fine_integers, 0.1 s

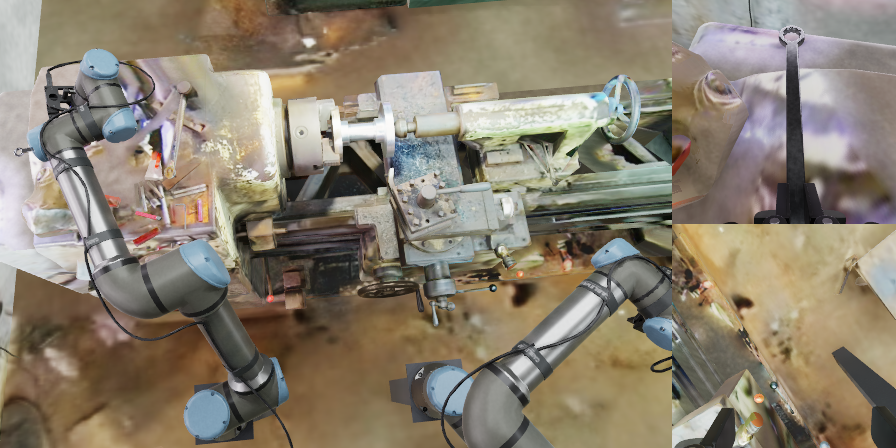R 154 -738 109, 0 1 -100, -87 50 0, 88. L 718 595 102, -10 56 -82, 98 17 0, 12. Camera 24 -16 1410, 29 -3 -96, -10 -100 0
15433,-73810,10911,-15669,27170,67,8753,71768,59510,10158,-16902,-20132,-5285,1209

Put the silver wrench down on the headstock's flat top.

15431,-73807,10907,-15696,27170,67,8727,71777,59505,8583,-16897,-20131,-5287,0
